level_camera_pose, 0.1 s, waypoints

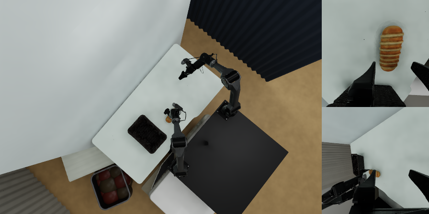R 170 1213 402, -60 69 -39, 50 71 50, 90. L 88 1344 91, -2 100 -3, 79 0 -62, 90. Camera 1414, 0 99 13, 100 0 0
R543803351440569461550571550090 L522836273498600497579500438090

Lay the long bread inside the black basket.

R543803351439569461550571549090 L523834275498600500578502437090
